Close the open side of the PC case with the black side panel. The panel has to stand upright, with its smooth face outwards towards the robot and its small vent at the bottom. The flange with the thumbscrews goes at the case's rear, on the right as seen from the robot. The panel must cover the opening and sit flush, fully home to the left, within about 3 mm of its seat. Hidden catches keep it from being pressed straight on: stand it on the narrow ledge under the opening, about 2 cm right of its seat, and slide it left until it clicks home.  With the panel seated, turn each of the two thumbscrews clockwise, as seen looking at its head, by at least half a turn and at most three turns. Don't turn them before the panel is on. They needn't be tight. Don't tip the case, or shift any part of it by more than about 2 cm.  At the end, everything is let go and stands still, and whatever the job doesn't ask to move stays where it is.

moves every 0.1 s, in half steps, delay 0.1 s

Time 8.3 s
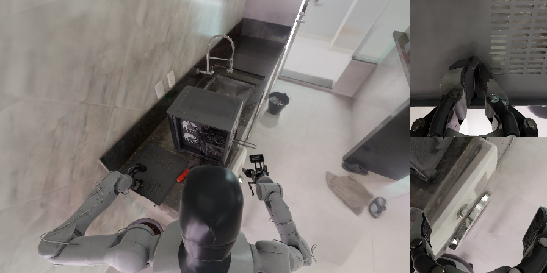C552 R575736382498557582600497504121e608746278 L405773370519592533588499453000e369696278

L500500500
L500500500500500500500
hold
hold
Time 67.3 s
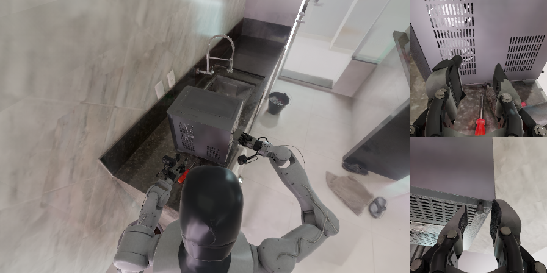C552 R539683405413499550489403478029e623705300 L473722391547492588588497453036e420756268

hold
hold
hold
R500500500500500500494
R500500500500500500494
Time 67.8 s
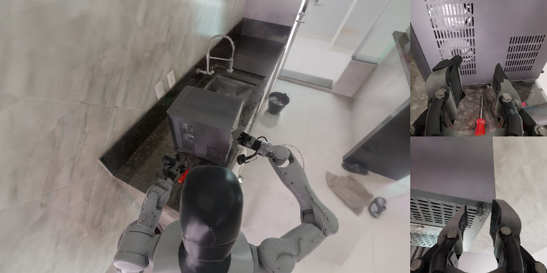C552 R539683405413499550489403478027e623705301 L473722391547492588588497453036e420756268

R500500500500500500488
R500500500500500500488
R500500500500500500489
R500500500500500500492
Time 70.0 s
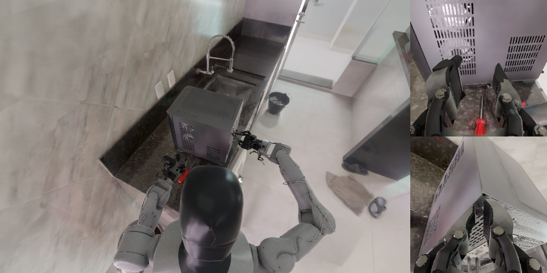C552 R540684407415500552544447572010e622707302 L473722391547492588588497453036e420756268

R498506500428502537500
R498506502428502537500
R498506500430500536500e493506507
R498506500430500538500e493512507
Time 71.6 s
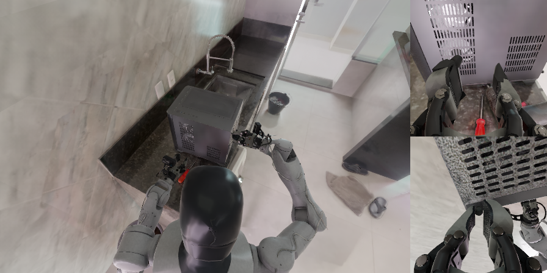C552 R538686404414509550493595471010e617713306 L473722391547492588588497453036e420756268

hold
hold
hold
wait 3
R498498498500500500528
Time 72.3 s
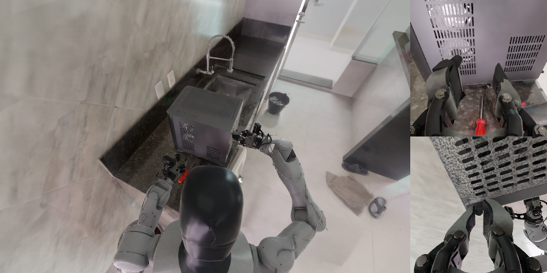C552 R538686404414509550493595470010e617713306 L473722391547492588588497453036e420756268

R498498498500500500528
R500500500500500500519
hold
hold
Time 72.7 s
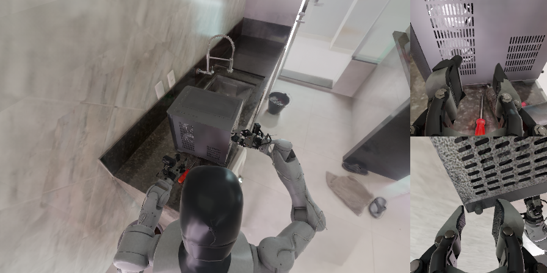C552 R538686404414509550493595470036e617713306 L473722391547492588588497453036e420756268

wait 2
R517498493506500497500
R532498486513502493500
R549494478518504488506
R555496471522504486506
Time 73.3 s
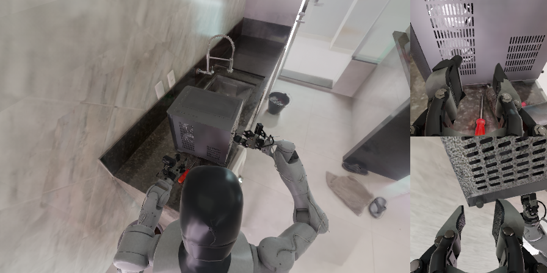C552 R543686401414509551497597477038e620712303 L473722391547492588588497453036e420756268

R539496480515504491500
R533500483511504492500
R533496479515502491500
R537496483513502491500
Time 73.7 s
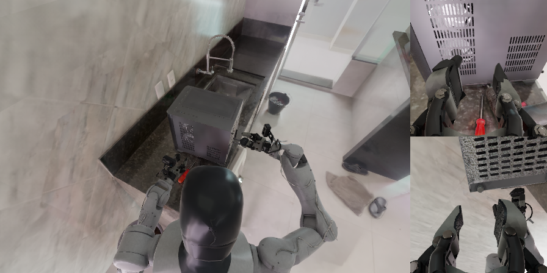C552 R551685397416508554503599489042e624710296 L473722391547492588588497453036e420756268

R524498487507502495500
R518498490507502495507
R516498489509502494507
R517498491507502497500
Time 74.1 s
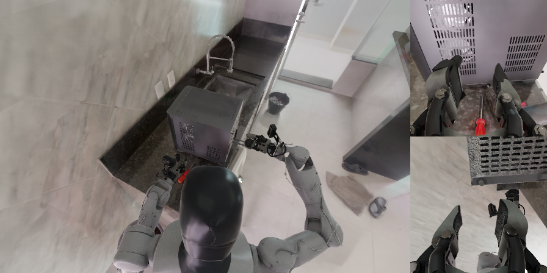C552 R555685395417508555506600494048e626709292 L473722391547492588588497453036e420756268

R515500491506500497500
R513500493505500495500
R513498493506500497500
R513498493506502497500
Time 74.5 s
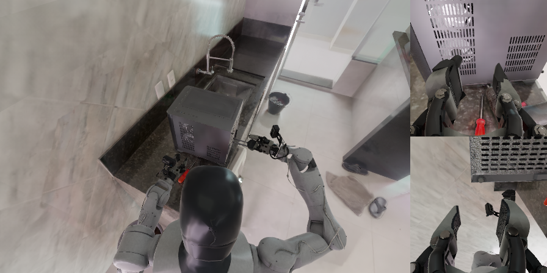C552 R558684394417508555508600498049e627708289 L473722391547492588588497453036e420756268

R511500494
R505500495
hold
hold
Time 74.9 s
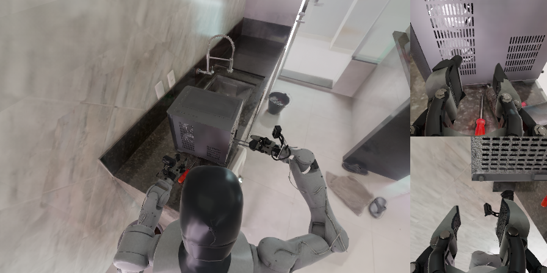C552 R559685393418508556509600499049e628707288 L473722391547492588588497453036e420756268

hold
hold
hold
hold
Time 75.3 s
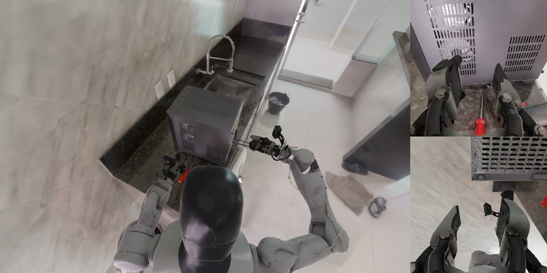C552 R559684393418508556510600499049e628707288 L473722391547492588588497453036e420756268

hold
hold
hold
hold
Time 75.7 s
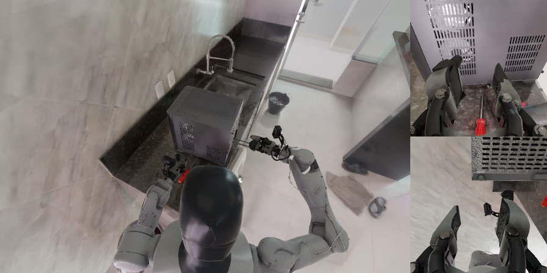C552 R559684393418508556510600499049e628707288 L473722391547492588588497453036e420756268

hold
hold
hold
hold
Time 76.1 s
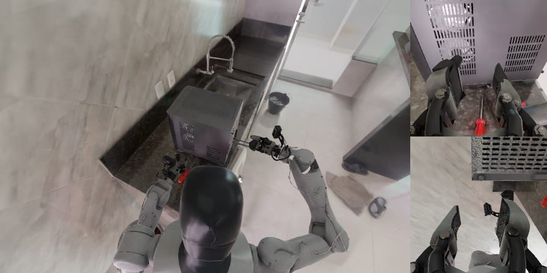C552 R559684393418508556510600499049e628707288 L473722391547492588588497453036e420756268

done
